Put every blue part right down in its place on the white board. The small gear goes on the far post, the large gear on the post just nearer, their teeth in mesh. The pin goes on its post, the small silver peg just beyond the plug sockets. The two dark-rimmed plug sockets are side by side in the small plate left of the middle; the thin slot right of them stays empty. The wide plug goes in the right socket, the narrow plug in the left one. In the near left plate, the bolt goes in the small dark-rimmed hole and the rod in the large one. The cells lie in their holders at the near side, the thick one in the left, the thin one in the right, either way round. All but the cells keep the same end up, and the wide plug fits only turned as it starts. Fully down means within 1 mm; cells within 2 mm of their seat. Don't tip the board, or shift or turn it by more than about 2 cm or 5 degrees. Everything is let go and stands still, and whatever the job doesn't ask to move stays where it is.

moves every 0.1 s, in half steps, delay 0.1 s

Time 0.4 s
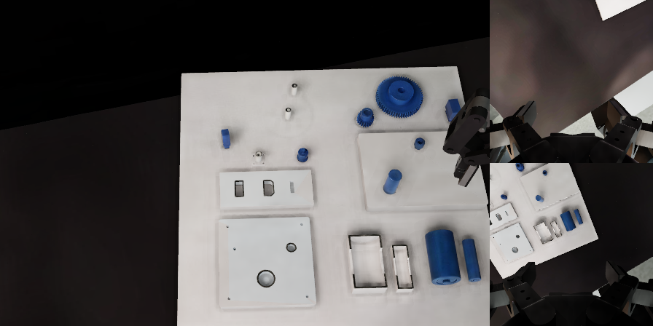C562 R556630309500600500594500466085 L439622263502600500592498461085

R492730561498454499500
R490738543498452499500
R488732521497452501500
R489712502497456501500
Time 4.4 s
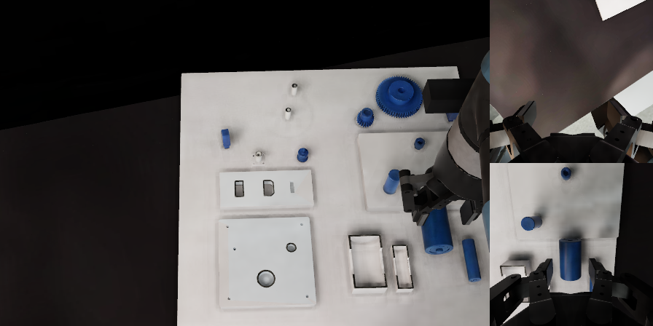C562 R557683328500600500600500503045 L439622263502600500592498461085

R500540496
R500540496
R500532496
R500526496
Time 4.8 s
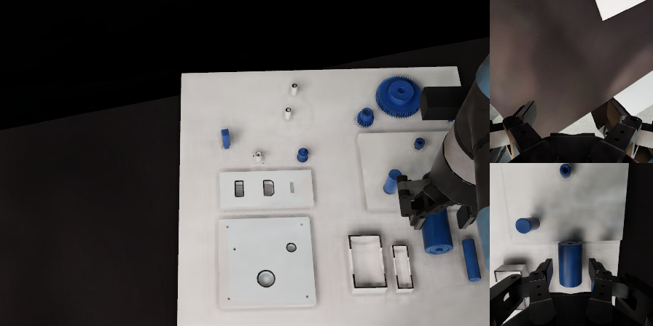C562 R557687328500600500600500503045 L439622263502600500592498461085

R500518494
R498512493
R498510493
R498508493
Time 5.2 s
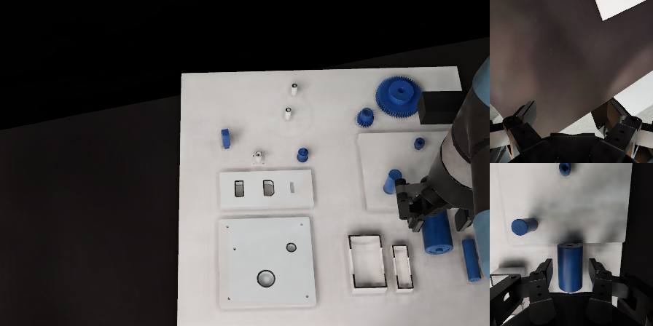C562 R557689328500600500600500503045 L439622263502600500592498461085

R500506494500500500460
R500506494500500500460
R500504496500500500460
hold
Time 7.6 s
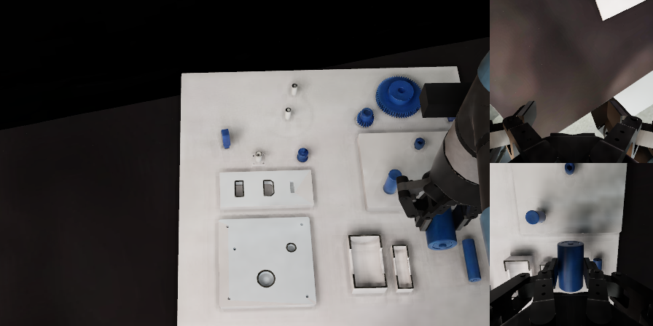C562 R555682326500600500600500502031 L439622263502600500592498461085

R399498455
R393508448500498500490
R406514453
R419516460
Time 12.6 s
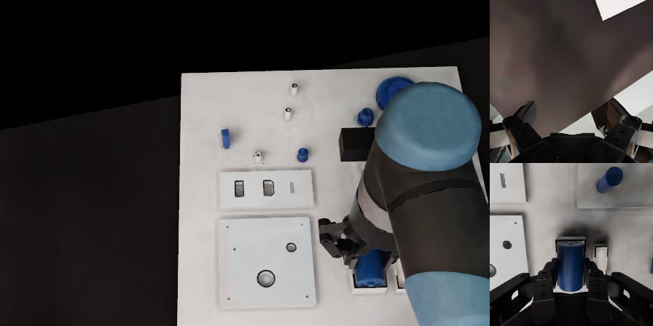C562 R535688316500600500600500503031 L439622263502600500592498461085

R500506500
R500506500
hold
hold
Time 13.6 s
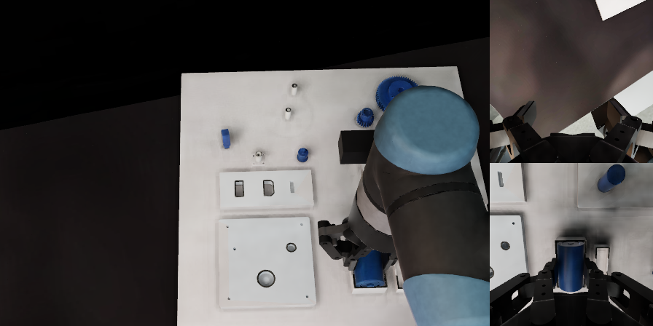C562 R535689316500600500600500503031 L439622263502600500592498461085

R500498500500500500509
R500498500500500500509
R499492502500500500507
R499488502
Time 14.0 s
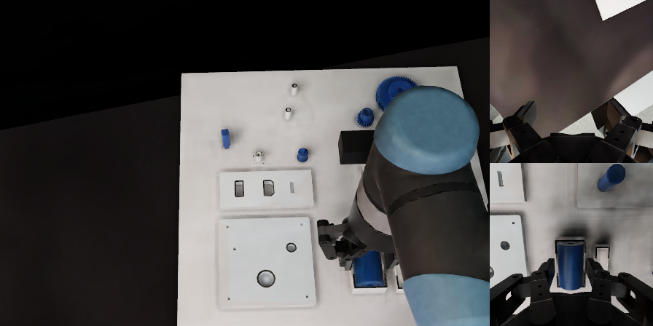C562 R535689316500600500600500503040 L439622263502600500592498461085

R499476502
R499468502
R499460502
R499454502
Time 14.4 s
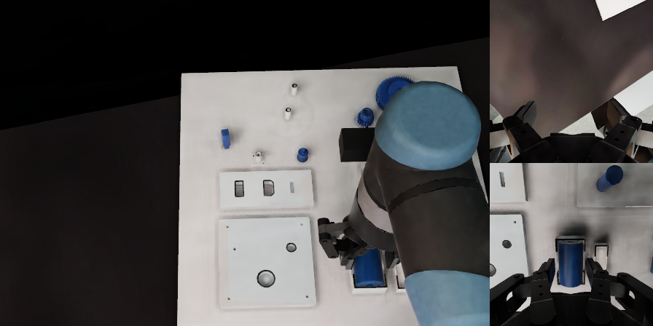C562 R536687316500600499600500503040 L439622263502600500592498461085

R508458503
R516460504
R540472506502500501495
R562482506502500501495
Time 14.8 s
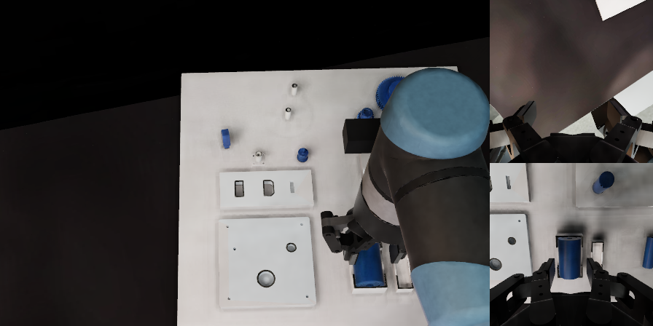C562 R536683316500600499600500503040 L439622263502600500592498461085

R589494507502500501490
R607506505500502500490
R620516504500502500491
R628522504500502500492
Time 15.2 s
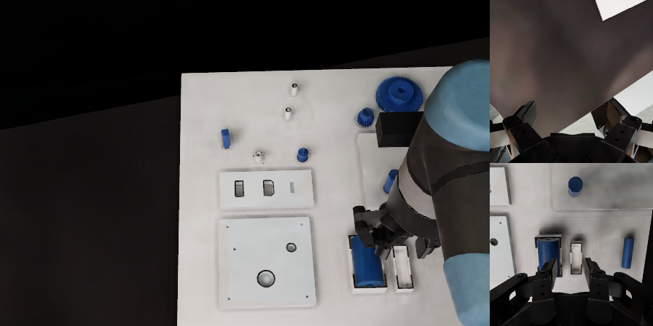C562 R546682317500600500600500503033 L439622263502600500592498461085

R622526504
R614526503
R591524501
R568520501
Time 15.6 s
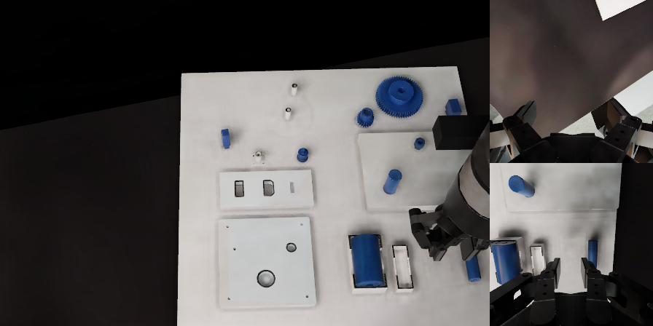C562 R560685318500600500600500502027 L439622263502600500592498461085

R543514499
R526510499
R513506499
R507504498
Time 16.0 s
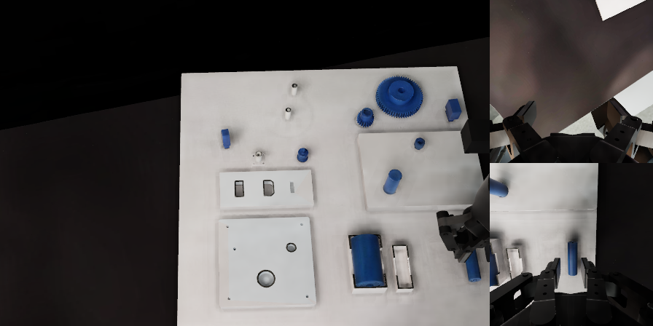C562 R566686318500600500600500502027 L439622263502600500592498461085

R503502499
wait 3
R500506500
R500510500
R500518500
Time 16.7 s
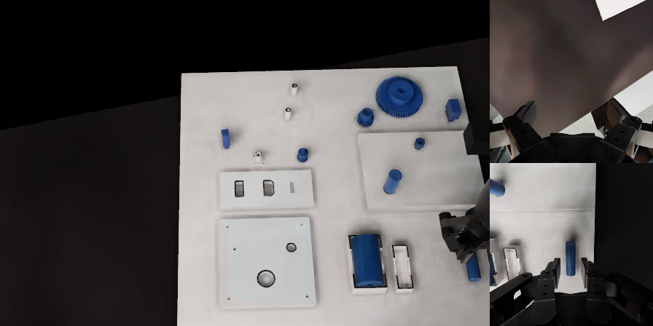C562 R567687318500600500600500502027 L439622263502600500592498461085

R500524500
R500526500
R500526500
R500520500
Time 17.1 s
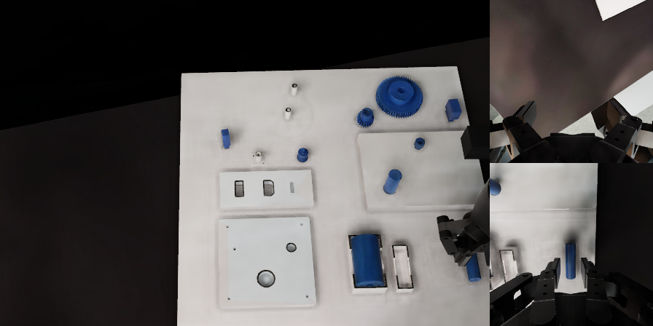C562 R567689318500600500600500502027 L439622263502600500592498461085

R500514500
R500508500
R500504500
hold
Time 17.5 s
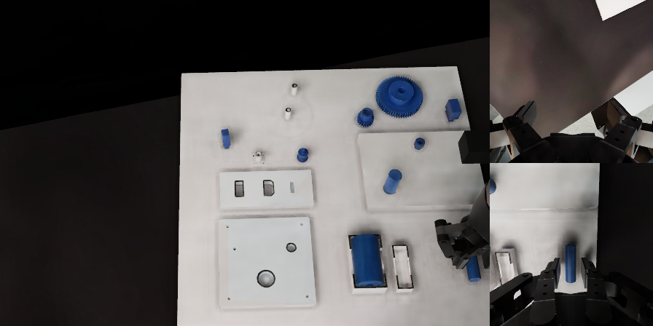C562 R567691318500600500600500502027 L439622263502600500592498461085

hold
R500500500500500500473
R500500500500500500473
R500500500500500500473
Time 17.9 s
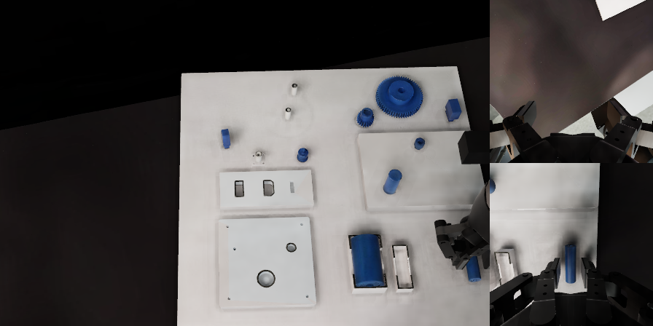C562 R567692318500600500600500502027 L439622263502600500592498461085

hold
R500500500500500500485
R500494500500500500487
R500494500500500500487
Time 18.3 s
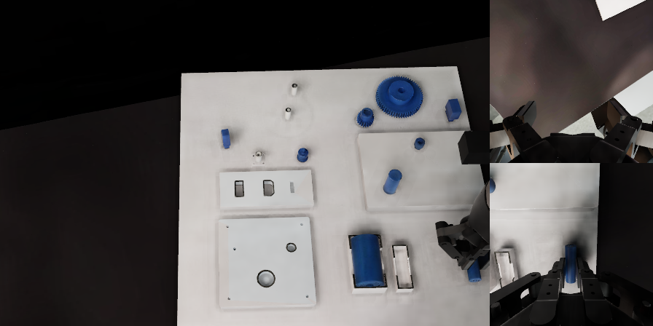C562 R567692318500600500600500502013 L439622263502600500592498461085

R500494500500500500487
R500494500
R499496502
R499496502
R499496502
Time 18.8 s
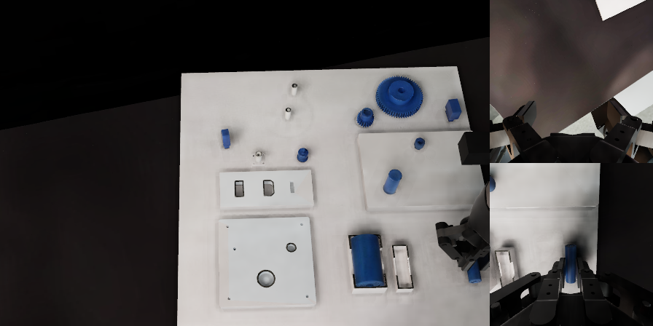C562 R567691317500600499600500502013 L439622263502600500592498461085

R499496502
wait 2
R499494502
R500488500
R498478499
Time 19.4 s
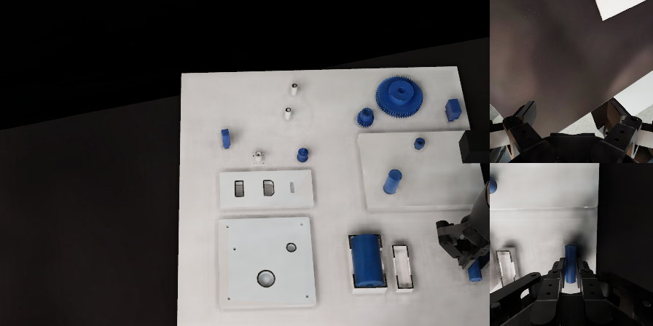C562 R567691318500600500600500502013 L439622263502600500592498461085

R496468499
R480462497
R461460496
R436468494
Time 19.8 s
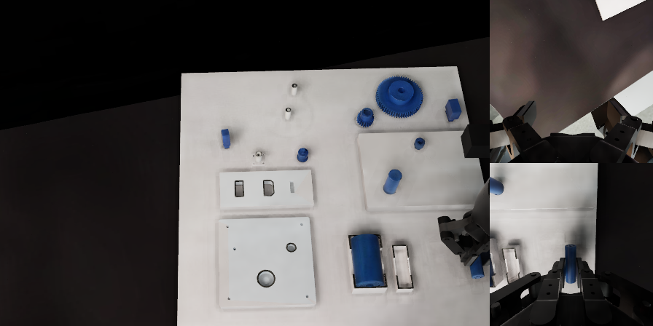C562 R566687318500600500600500502013 L439622263502600500592498461085

R414478490
R402492488500498500490
R396504487
R409510488
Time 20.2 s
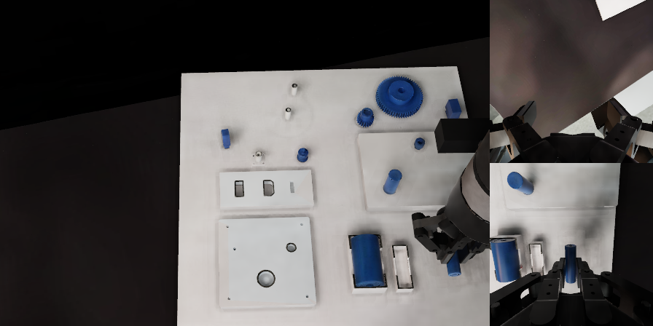C562 R557684317500600500600500502013 L439622263502600500592498461085

R421514488
R445514493
R465510496
R482508498
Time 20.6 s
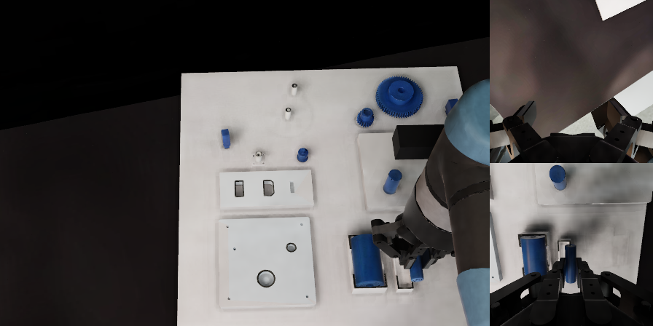C562 R548685315500600500600500503013 L439622263502600500592498461085

R490506498
R496506499
R498504499
R498504499
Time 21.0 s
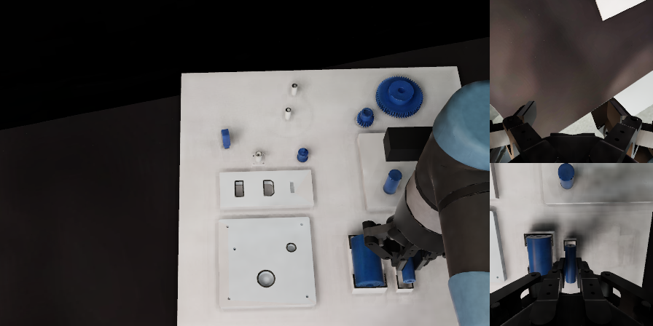C562 R546685315500600500600500503013 L439622263502600500592498461085

hold
hold
hold
hold
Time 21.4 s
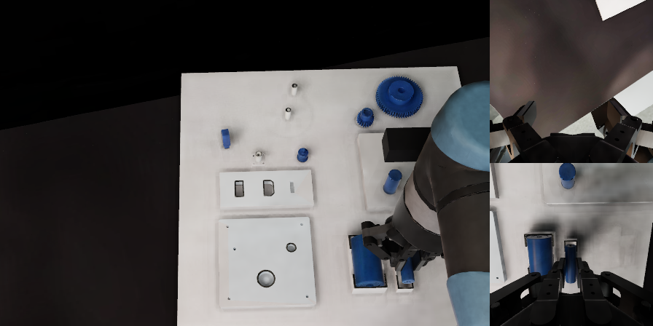C562 R546686315500600500600500503013 L439622263502600500592498461085

hold
R500502500
R501504498
R501506498
R501506498
R501506498
R501508496
R501508496
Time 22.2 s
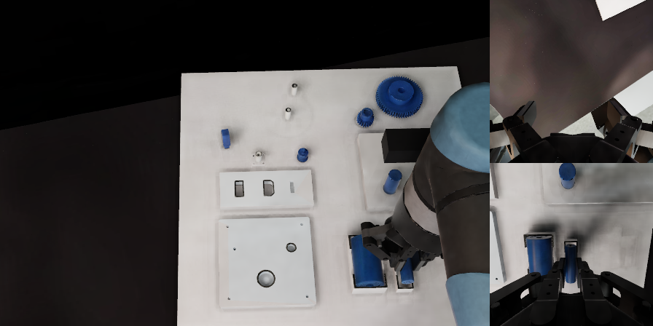C562 R546686315500600500600500503013 L439622263502600500592498461085

R501508496
R501506498
R501506498
R501506498
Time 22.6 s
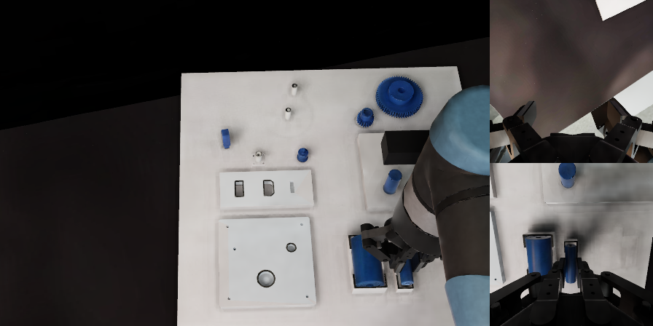C562 R546687315500600500600500503013 L439622263502600500592498461085

R501506498
R501506498
R501506498
R501504498
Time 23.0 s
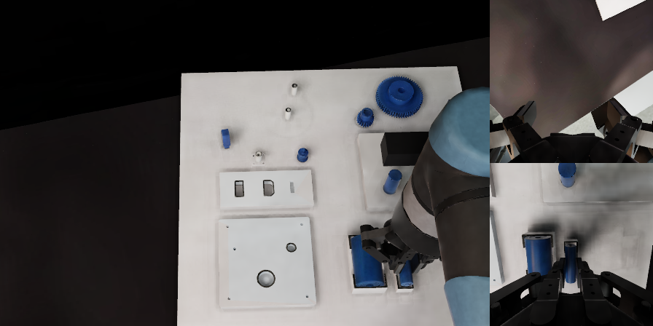C562 R546688315500600500600500503013 L439622263502600500592498461085

R501504498
R501504498
R500504500
R502504501
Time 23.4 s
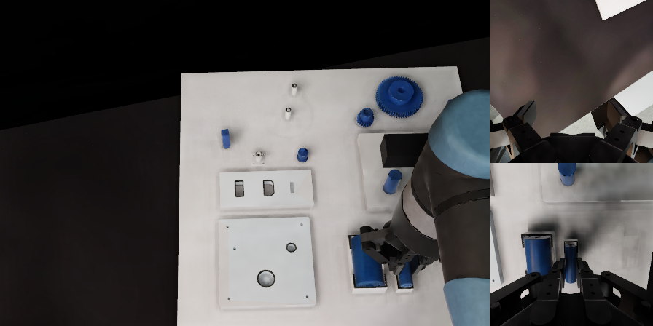C562 R546688315500600500600500503013 L439622263502600500592498461085

R502504501
R502504501
R502504501
hold
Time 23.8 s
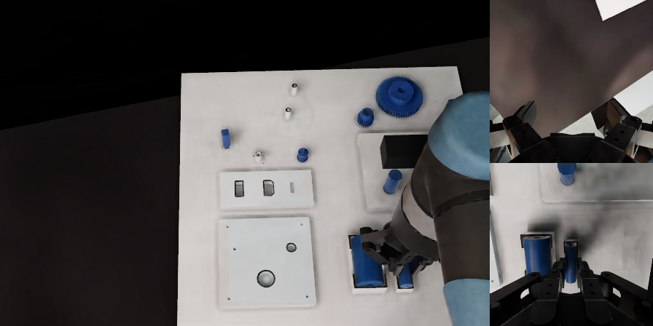C562 R546689315500600500600500503013 L439622263502600500592498461085

hold
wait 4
R499500502
hold
R499500502500498500514
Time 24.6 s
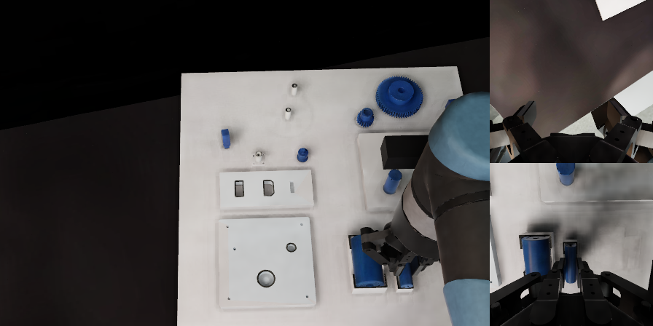C562 R546689315500600500600500503013 L439622263502600500592498461085

R499498502500498500506
R499498504500498500506
R499496504500500500506
R499492502
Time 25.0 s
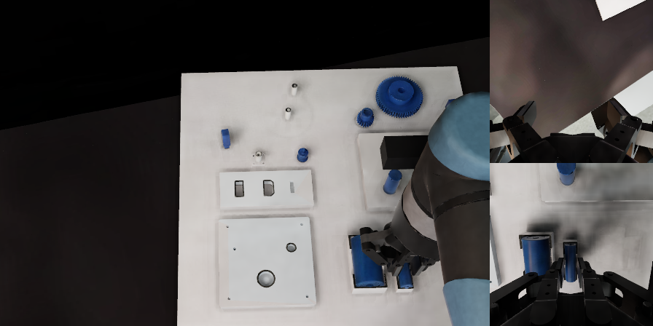C562 R546689315500600500600500503019 L439622263502600500592498461085

R499488502
R500476500
R499464502
R499452502
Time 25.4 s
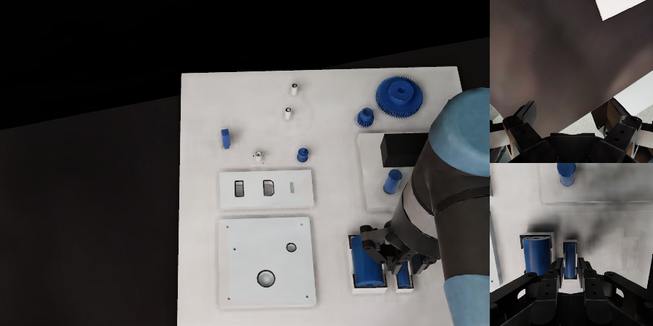C562 R546688315500600499600500503019 L439622263502600500592498461085

R499444502
R498442510
R499440521
R496448545502500501506
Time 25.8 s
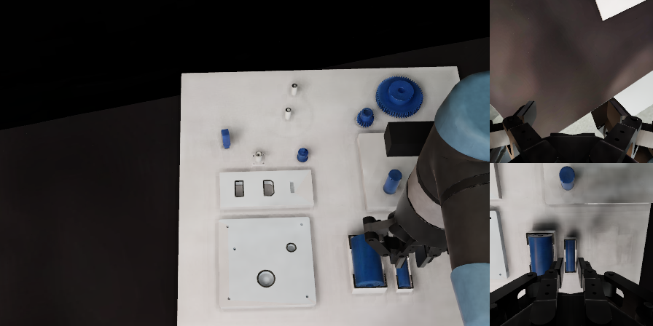C562 R546683316500600499600500503019 L439622263502600500592498461085

R495454566502500501506
R495468590502500501510
R493482606500500500510
R493494612500500500506
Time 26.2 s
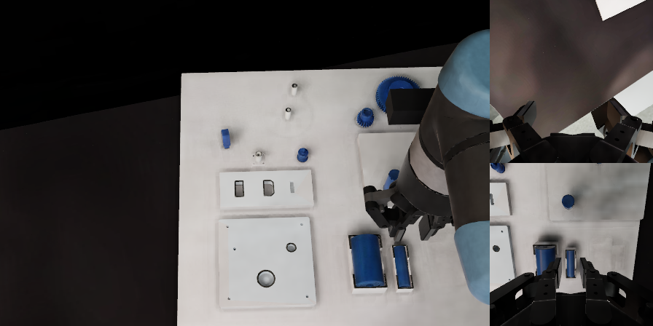C562 R546677323500600500600500503024 L439622263502600500592498461085

R491504612500500500505
R493510595
R493512578
R495510554
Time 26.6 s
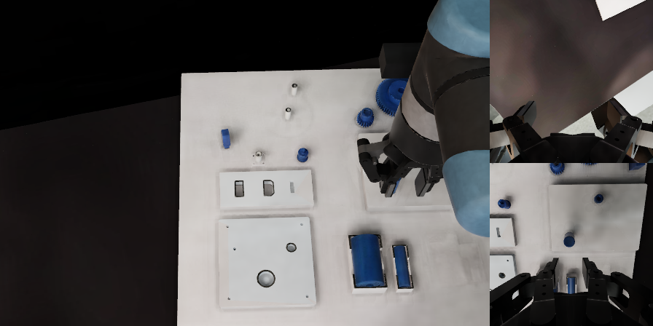C562 R545677336500600500600500503030 L439622263502600500592498461085

R496506535
R496502518
R497500509
R496500505
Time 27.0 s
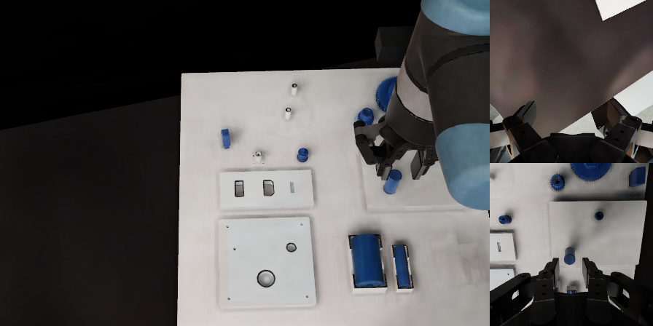C562 R545678341500600500600500503030 L439622263502600500592498461085

R497500503
hold
hold
hold
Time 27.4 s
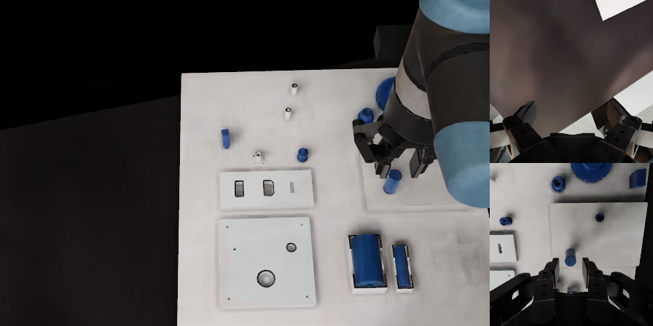C562 R545678341500600500600500503030 L439622263502600500592498461085

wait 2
R501506498
R501512498
R501524498
R501534498
R501542496
R501546496
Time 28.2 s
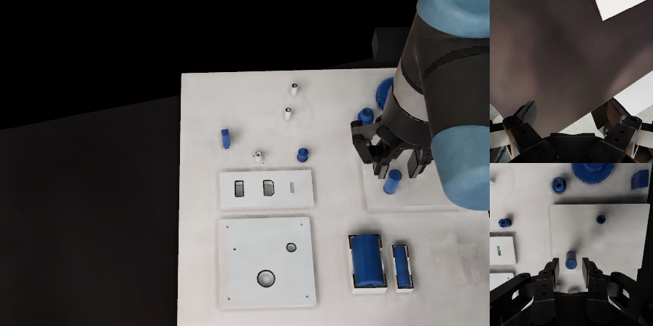C562 R544680342500600500600500503030 L439622263502600500592498461085

R501542496
R501538496
R502528494
R502520494
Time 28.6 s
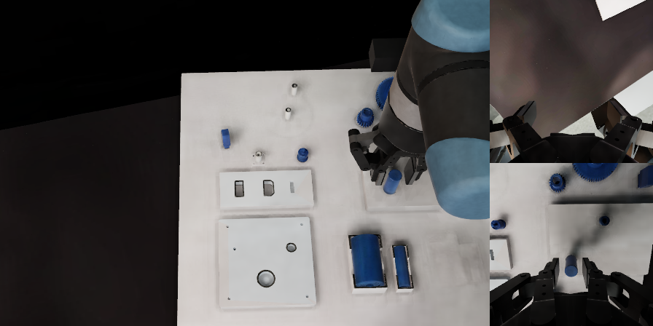C562 R544685342500600500600500503030 L439622263502600500592498461085

R500514494
R502510494
R502506494
R502504494
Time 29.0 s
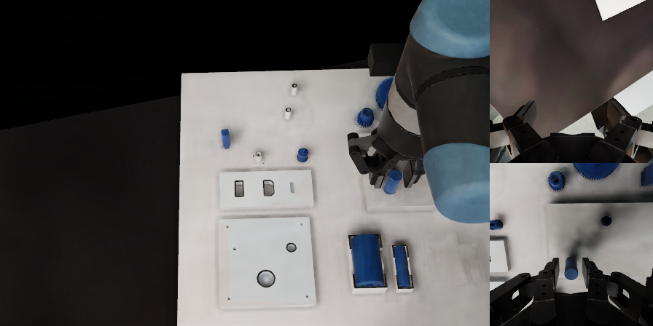C562 R544686342500600500600500503030 L439622263502600500592498461085

R501502496500500500470
R501502498500500500470
R500500500500500500470
hold
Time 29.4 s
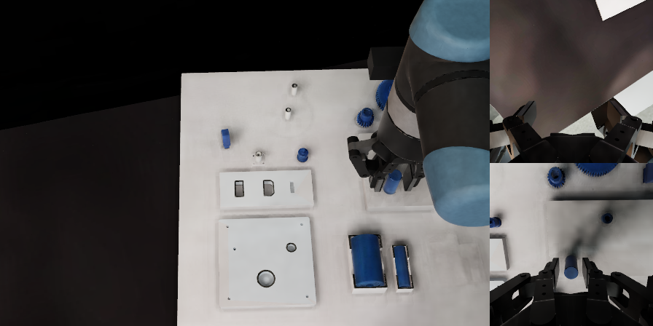C562 R544687341500600500600500503024 L439622263502600500592498461085

R501498503500500500482
R499498502500500500485
R499498502500500500485
R501496503500500500485
R501496503
R501492503
R500490504
R500486504
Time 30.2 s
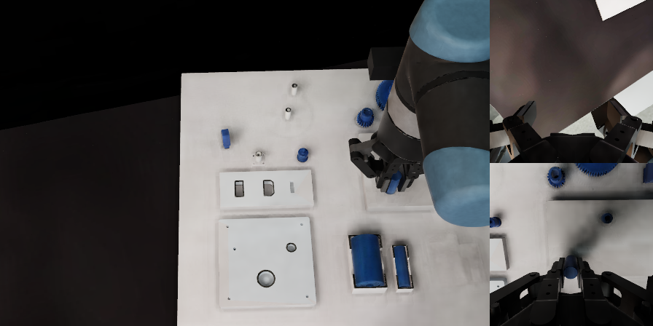C562 R545687341500600500600500503015 L439622263502600500592498461085

R500482506
R500478506
R500476506
R500474506
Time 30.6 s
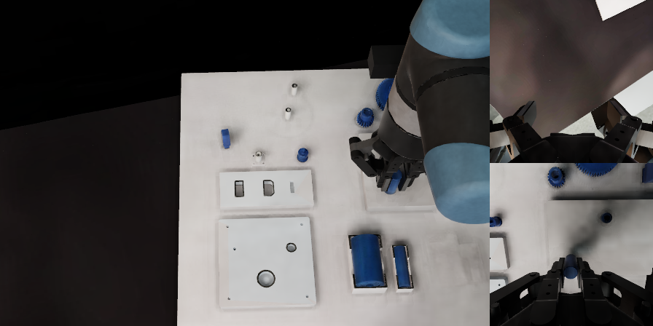C562 R545686341500600499600500503015 L439622263502600500592498461085

R500472506
R500468506
R500464506
R494466500
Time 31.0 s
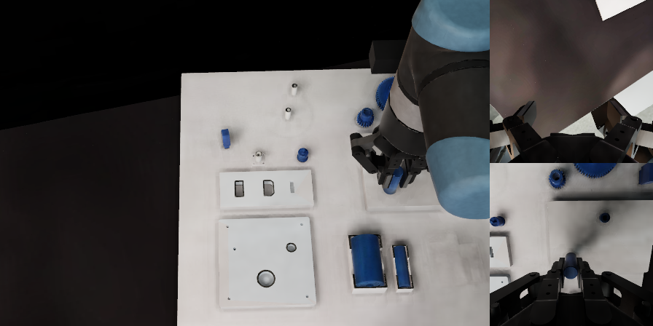C562 R545684341500600499600500503015 L439622263502600500592498461085

R485468494
R463474478
R444480462
R417486442
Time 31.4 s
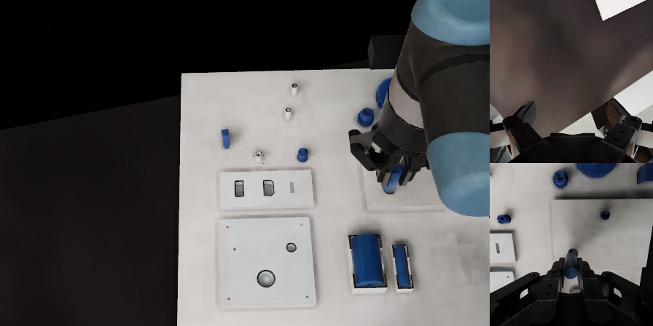C562 R543681340500600499600500503015 L439622263502600500592498461085

R397490426
R381494412
R370494401
R367500398
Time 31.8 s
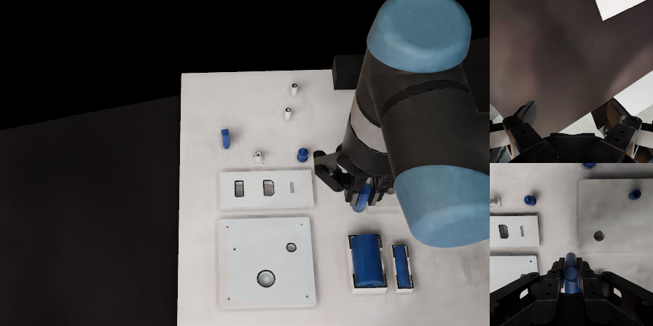C562 R532680332500600499600500503015 L439622263502600500592498461085

R365504397
R375510405
R385514413
R410514433
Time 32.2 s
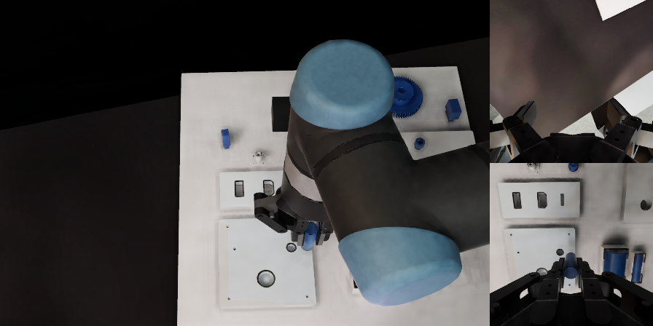C562 R516681320500600499600500503015 L439622263502600500592498461085

R432514447
R455510466
R473508480
R485504488
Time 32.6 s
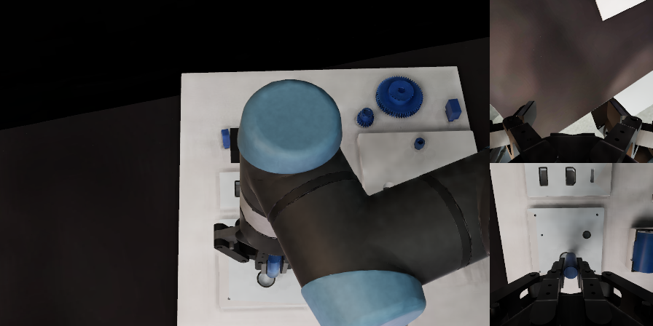C562 R507683313500600500600500503015 L439622263502600500592498461085

R491502495
R495500496
R496500499
hold
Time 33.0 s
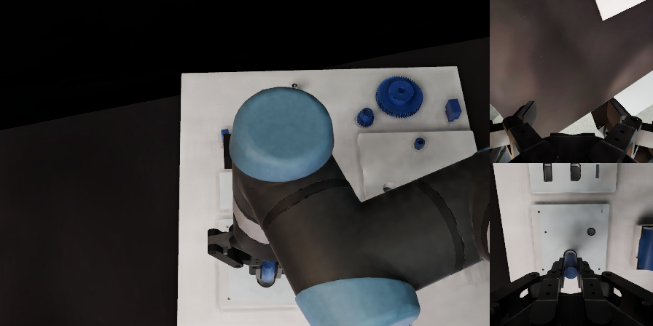C562 R506683312500600500600500503015 L439622263502600500592498461085

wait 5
R502500501
hold
R503502499
hold
R503504499
R503506499
R503506499
R503506499
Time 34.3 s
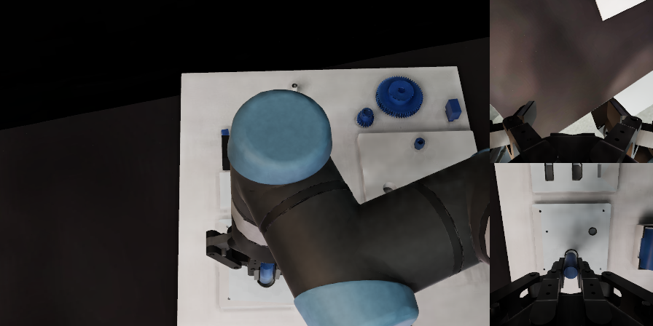C562 R506684312499600500600501503015 L439622263502600500592498461085

R503506499
R503506499
R503506499
R503506499
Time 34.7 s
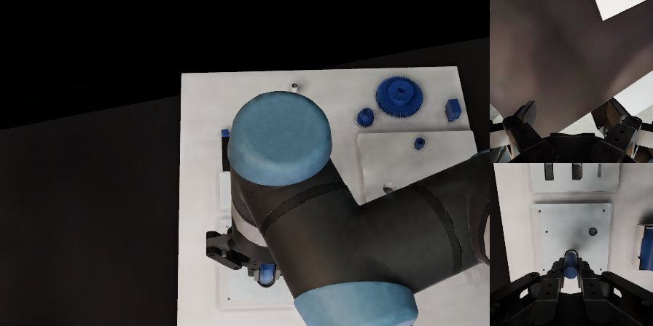C562 R506684312500600500600500503015 L439622263502600500592498461085

R502504501
hold
R499502502
hold
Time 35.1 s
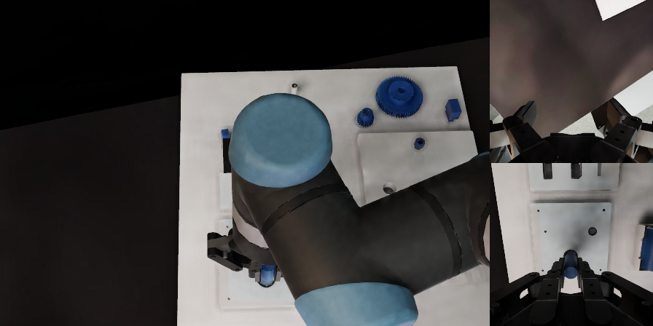C562 R506685312500600500600500503015 L439622263502600500592498461085

R499502502
R500504500
R500506500
R500508500
R500510500
R500508500
R500506500
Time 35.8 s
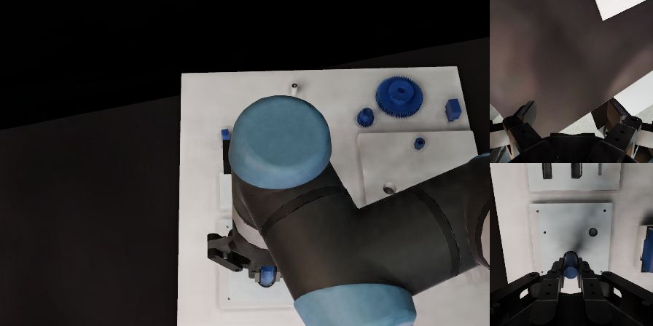C562 R506686312500600500600500503015 L439622263502600500592498461085

hold
hold
hold
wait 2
R500498500500500500514
